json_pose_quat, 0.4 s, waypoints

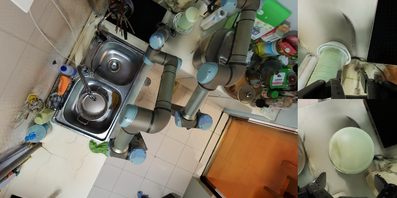R 730 -510 428, -7 16 -98, 94 35 -1, 88. L 700 -272 401, 30 -61 -73, 80 58 -16, 38. Camera 478 213 1555, -14 -15 -98, -39 -90 19
{"right": {"position": [0.730, -0.510, 0.428], "rotation": [0.074, -0.570, -0.817, -0.048], "gripper": 0.088}, "left": {"position": [0.700, -0.272, 0.401], "rotation": [0.287, 0.395, 0.842, -0.229], "gripper": 0.038}}

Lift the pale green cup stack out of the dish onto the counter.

{"right": {"rotation": [0.074, -0.570, -0.817, -0.047]}, "left": {"position": [0.684, -0.388, 0.435], "rotation": [0.346, 0.521, 0.742, -0.242]}}
